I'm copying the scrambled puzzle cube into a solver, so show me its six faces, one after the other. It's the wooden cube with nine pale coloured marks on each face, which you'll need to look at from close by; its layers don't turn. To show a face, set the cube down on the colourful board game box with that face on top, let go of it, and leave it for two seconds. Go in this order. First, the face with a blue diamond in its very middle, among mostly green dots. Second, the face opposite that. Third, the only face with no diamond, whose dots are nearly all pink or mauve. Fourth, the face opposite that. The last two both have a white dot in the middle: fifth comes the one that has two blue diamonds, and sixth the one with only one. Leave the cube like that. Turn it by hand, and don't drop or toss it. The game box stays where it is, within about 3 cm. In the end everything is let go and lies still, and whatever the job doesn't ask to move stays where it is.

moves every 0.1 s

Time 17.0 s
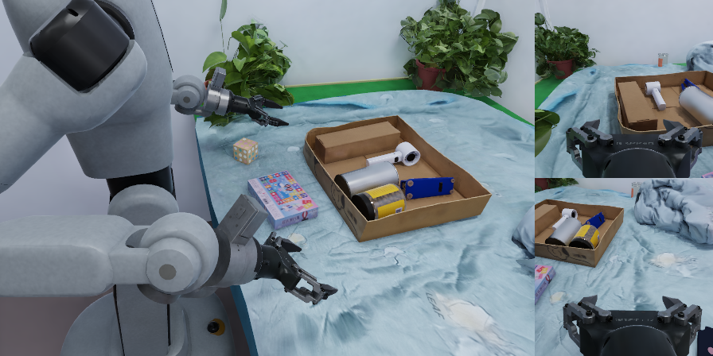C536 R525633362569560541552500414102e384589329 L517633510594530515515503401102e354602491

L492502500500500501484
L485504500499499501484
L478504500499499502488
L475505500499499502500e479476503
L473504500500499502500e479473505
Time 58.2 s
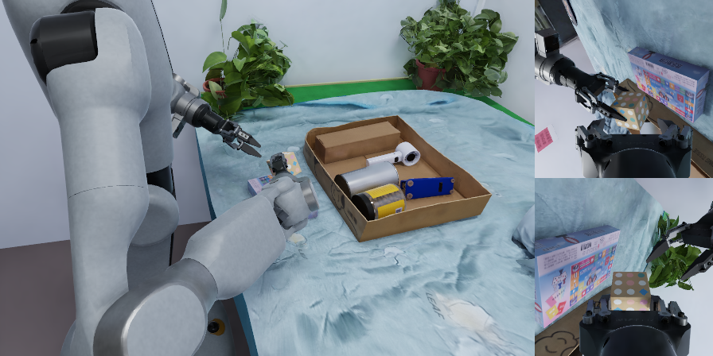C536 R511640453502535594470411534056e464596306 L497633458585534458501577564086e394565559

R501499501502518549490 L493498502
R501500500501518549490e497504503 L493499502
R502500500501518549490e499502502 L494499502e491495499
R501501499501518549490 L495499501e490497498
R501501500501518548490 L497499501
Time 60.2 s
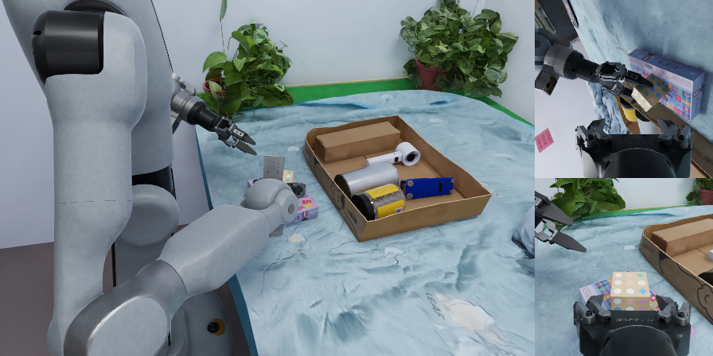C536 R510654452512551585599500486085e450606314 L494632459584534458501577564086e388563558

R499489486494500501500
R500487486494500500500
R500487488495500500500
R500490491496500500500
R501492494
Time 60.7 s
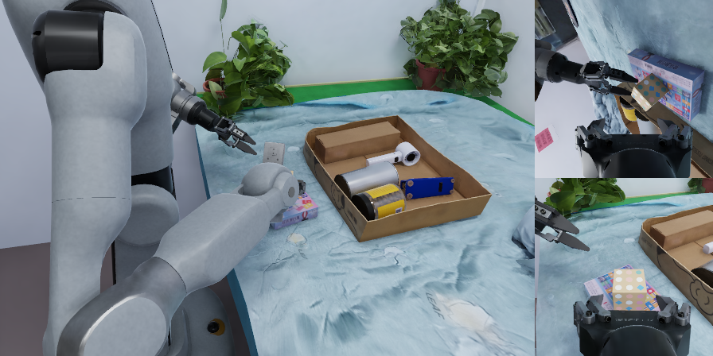C536 R509649446511558580599500486085e452602310 L494632459584534458501577564086e387563557

R501494495498500500500 Le491502496
R501496494e509492493 Le490502496
R501495495498500499500e510491493
R501496495497500499500
R500495496
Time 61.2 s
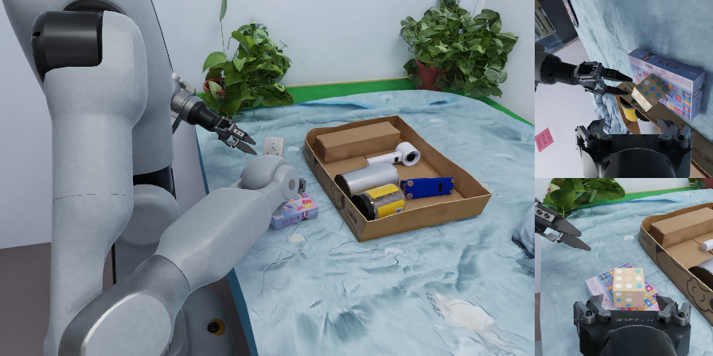C536 R509647443511562578599500485085e455599307 L495632459584534458501577564086e385563557

R501496496498500500500
R501497495e510491494
R501495497498500500500e511490493 Le491502496
R501497496 Le490503495
R501497498
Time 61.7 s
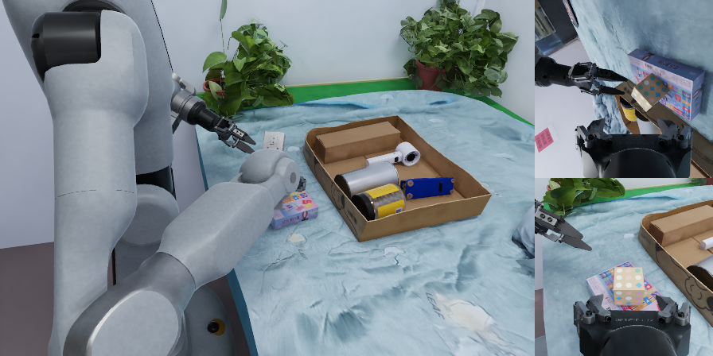C536 R508646442511564576599500485085e458596305 L495632459584534458501577564086e383564556

R501499498
Re505496498
Re505496498
hold
hold
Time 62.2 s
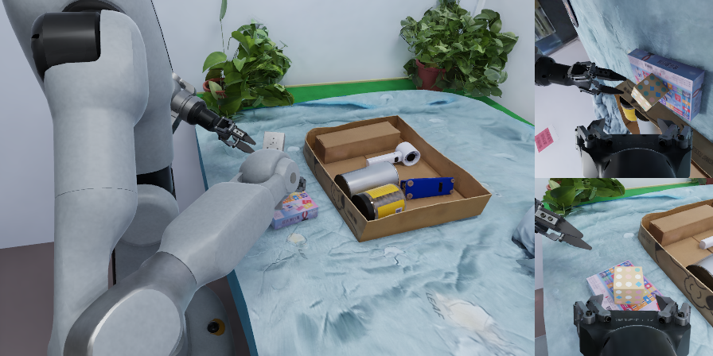C536 R508646441511564576599500485085e458595305 L494632459584534458501577564086e383564555

hold
hold
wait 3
R500507509499499500500
R501513519
R501517525
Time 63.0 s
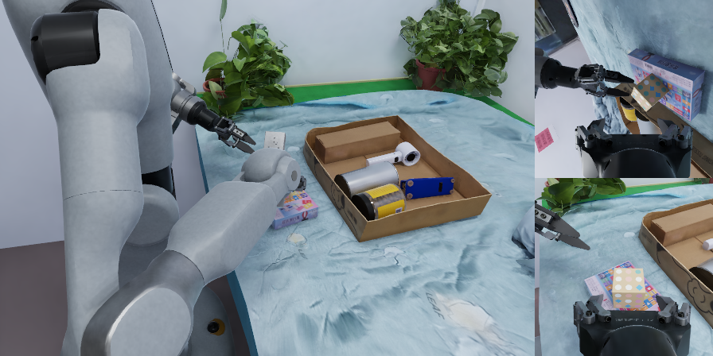C536 R509649446511565576599499486085e460599308 L494632459584534458501577564086e383564555

R502519525e512517520
R502516519500499500495e512510514
R501512514500499500495
R501506508500500500460
R500502505501500501460
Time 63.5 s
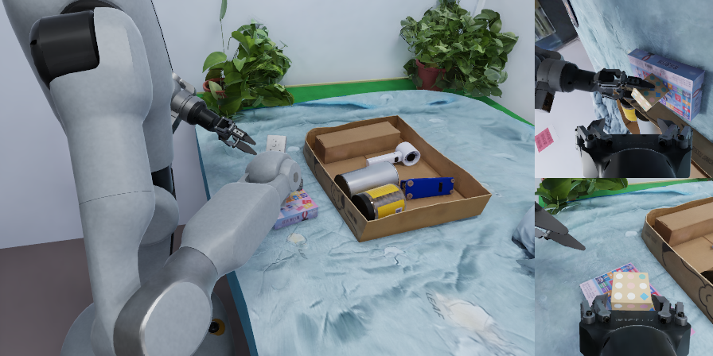C536 R510655453510564576599500487063e465603314 L494632459584534458501577564086e383564555

R501501502500500500463
R500501501500500500479e508494497
R500491501499495494478e517487493
R500482499498489487478
R500469501498487484490
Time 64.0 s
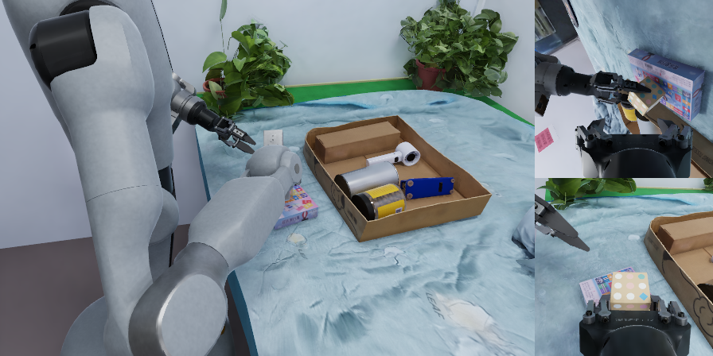C536 R510650453511565576599488496056e471599312 L494632459584534458501577564086e383564555

R499465501498487485490
R499476501497478473490
R500491501495468462490
R496501499493464460490
R499500500494464459490
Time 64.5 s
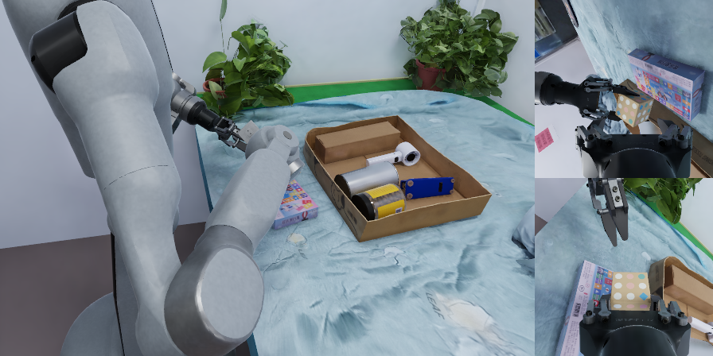C536 R511643453511564576565437543056e482588309 L494632459584534458501577564086e383564555

R498501499494465459490
R498501499493465460490
R498500499493465460490e508492500
R499499500494465459490e505494500
R498500500495466460490
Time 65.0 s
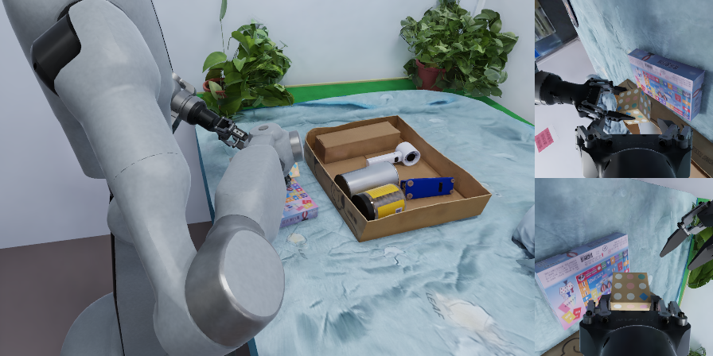C536 R511643453511564576470429564056e488582308 L494632459584534458501577564086e383564555

R498500500494465460490
R499500500494465460490
R499499501494465460490
R499501499494466460490
R499500500494466459490e509488500
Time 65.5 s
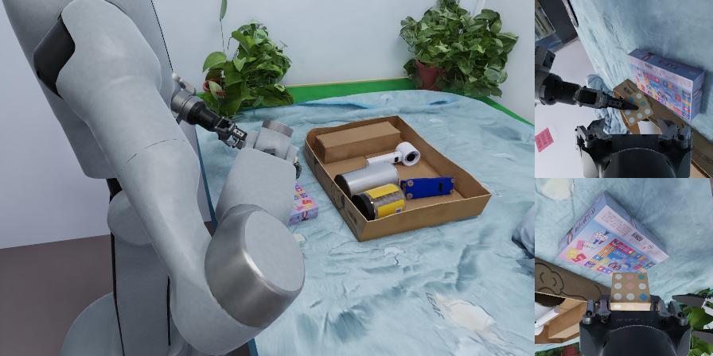C536 R511643453511564576404488525056e493576308 L494632459584534458501577564086e383564555

R498501499496480477490
R498500500499495496490
hold
hold
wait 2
R501506500497500500490
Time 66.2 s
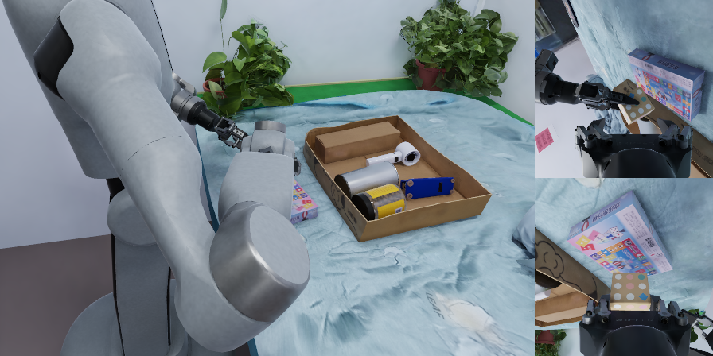C536 R510644453511565575401500514056e494575309 L494632459584534458501577564086e383564555

R501512499495500500490
R501517501493500501490
R500522500491500501490
R501518502493500501490
R499514502495500501490e514499513 Le492502496
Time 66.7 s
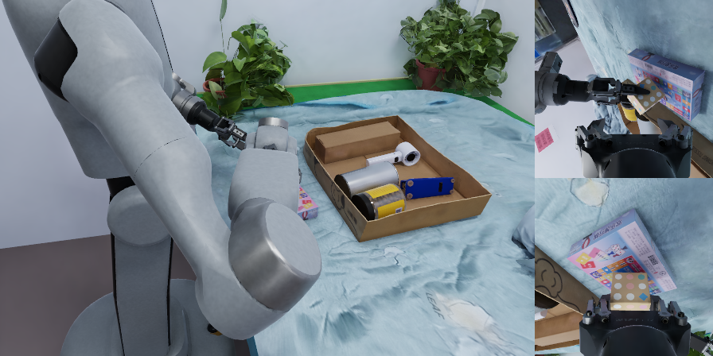C536 R511652452510575566401500515056e498578314 L494632459584534458501577564086e382564555

R500510501496500500490e514494510 Le491502495
R500506501
R500502502499499500530
R499500501500500500530
R498498501500500500525e508490502
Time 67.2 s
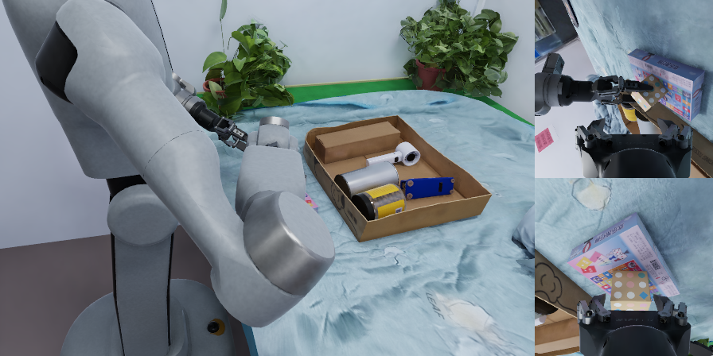C536 R511654452510577564401500515081e501576315 L494632459584534458501577564086e380565554

R498497499500500500508e509487501
R499494492506499499500 L502502498501500498500e486512489
R497492485512500499500 L505504497502499495500e481521483
R496496479511501499500 L505507500503499494500
R494497483509500499500 L504508500503500495500
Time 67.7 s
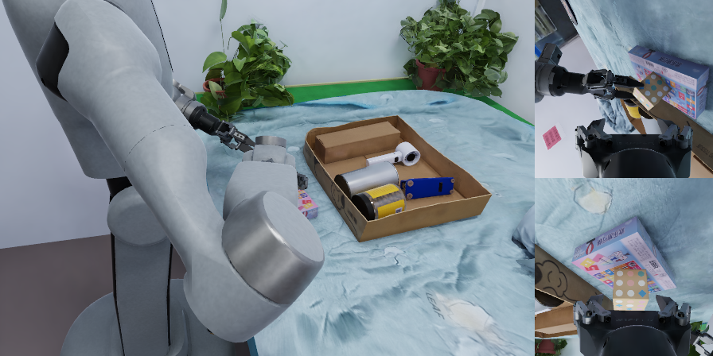C536 R511650448511566574401501514085e496569307 L496633457586529459507575566086e375571549

R495498488507500500500 L503507500503500496500
R496499490505500500500 L503505499503499496500e489514487
R498499492504500500500 L503505499503499496500e488514486
R498500493504500500500 L503506500503500496500
R498500493504500500500 L503506500504500496500
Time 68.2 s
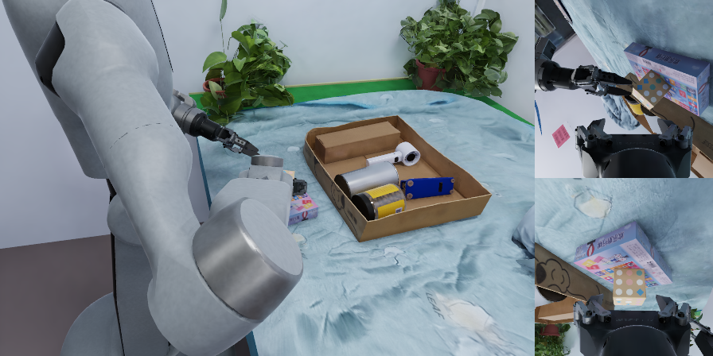C536 R510648444512558581401501514085e490566302 L498634456589524460513570570086e372577544

R497500493504500500500 L503505500504499496500
R498500493504500500500 L502505499503499497500e490510487
R498501493503500500500 L502505500503500497500e490509487
R498501494503500500500 L501504501
R498500495503500500500 L501504502
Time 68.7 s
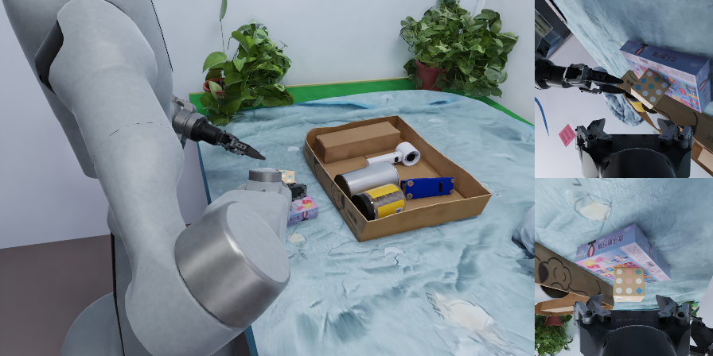C536 R510647441512552585401501514085e487564299 L499635456590520461516566573086e369582540

R498501495 L500502501
R498501496502500500500 L500502501
R498501498 Le494501495
R498503498 Le494501495
R498501499
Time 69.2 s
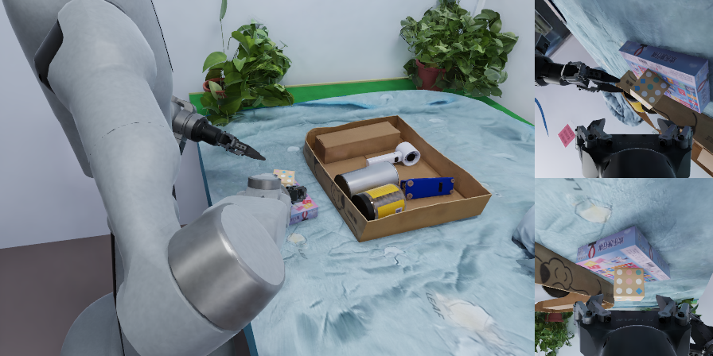C536 R510647440512550586401501514085e486564299 L499636456590521461516566573086e368582539

R498501500
R498501500
hold
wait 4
R502506509500498500500
R505512518500496500500
